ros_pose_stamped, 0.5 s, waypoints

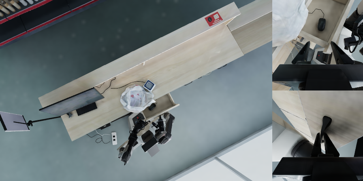R 76 -266 -85, 70 -51 -50, 52 -12 84, 10. L 182 -79 30, 20 -74 -64, -96 -26 0, 61. Camera 374 -134 1548, 7 -6 -100, -61 -79 0
right_pose: {position: {x: 0.0762, y: -0.2661, z: -0.0850}, orientation: {x: 0.726, y: 0.473, z: 0.176, w: 0.468}}
right_gripper: {position: 0.0096}
left_pose: {position: {x: 0.1819, y: -0.0792, z: 0.0298}, orientation: {x: 0.720, y: -0.550, z: 0.337, w: 0.256}}
left_gripper: {position: 0.0613}

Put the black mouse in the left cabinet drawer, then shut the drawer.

right_gripper: {position: 0.0000}
left_pose: {position: {x: 0.1848, y: -0.0170, z: 0.0880}, orientation: {x: 0.743, y: -0.510, z: 0.358, w: 0.244}}
left_gripper: {position: 0.0601}
